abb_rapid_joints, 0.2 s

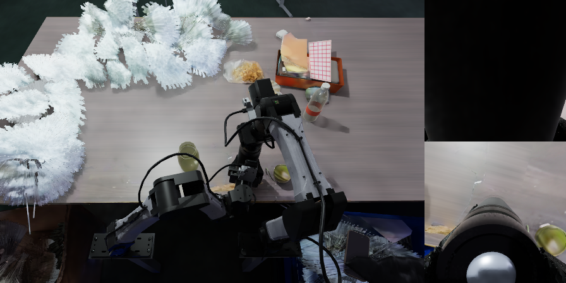R joints 13 81 89 -81 0 -1, 275 -186 234, 28 7 -96, 23 -97 0, 69. L joints -75 133 63 71 -63 2, 275 -185 97, 98 -21 -1, -21 -98 -1, 74. Camera -171 -45 912, 54 -1 -84, -1 -100 1
T_ROB_R: MoveAbsJ [12.8,80.9,88.8,-80.9,0.3,-0.9], vmax, fine, tool0;
T_ROB_R: g_MoveTo 68.8;
T_ROB_L: MoveAbsJ [-74.6,133.2,62.7,71.5,-62.8,1.8], vmax, fine, tool0;
T_ROB_L: g_MoveTo 73.9;

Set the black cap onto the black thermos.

T_ROB_R: MoveAbsJ [13.1,79.9,85.5,-78.6,0.4,-0.4], vmax, fine, tool0;
T_ROB_R: g_MoveTo 28.3;
T_ROB_L: MoveAbsJ [-74.6,133.2,62.8,71.4,-62.8,1.8], vmax, fine, tool0;
T_ROB_L: g_MoveTo 33.1;
